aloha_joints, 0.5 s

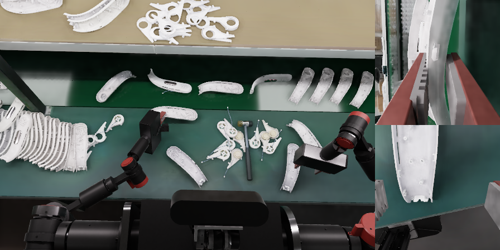R joints 148 -43 -123 -115 82 128 69, 262 -385 128, 0 -1 -100, -27 -96 1, 66. L joints -88 -78 148 -110 38 53 29, 484 147 69, 82 -32 -47, -50 0 -87, 10. Camera -23 56 1202, 38 -1 -92, 2 -100 1
[-1.537, -1.360, 2.584, -1.927, 0.668, 0.917, 0.508, 0.14, 2.579, -0.748, -2.139, -2.009, 1.423, 2.229, 1.212, 0.94]

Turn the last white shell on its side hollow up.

[-1.507, -1.375, 2.557, -1.862, 0.713, 0.847, 0.475, 0.00, 2.579, -0.748, -2.139, -2.009, 1.423, 2.229, 1.212, 0.93]
